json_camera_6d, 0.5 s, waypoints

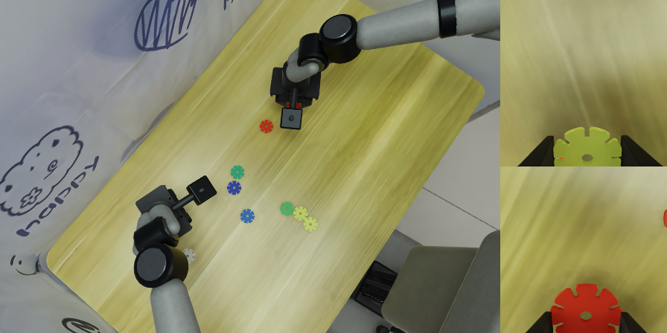R 101 -146 866, 7 35 93, -99 -11 11, 32. L -159 94 793, 4 1 100, 55 83 -3, 31. Camera 875, 0 -19 -98
{"right": {"position": [0.101, -0.146, 0.866], "rotation": [-0.140, 0.929, -0.341, -0.988, -0.108, 0.112], "gripper": 0.032}, "left": {"position": [-0.159, 0.094, 0.793], "rotation": [0.833, -0.552, -0.034, 0.551, 0.834, -0.029], "gripper": 0.031}}

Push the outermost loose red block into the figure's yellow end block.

{"right": {"position": [0.089, -0.121, 0.841], "rotation": [-0.275, 0.892, -0.360, -0.958, -0.221, 0.184], "gripper": 0.028}, "left": {"position": [-0.141, 0.089, 0.785], "rotation": [0.871, -0.480, -0.106, 0.489, 0.868, 0.088], "gripper": 0.000}}
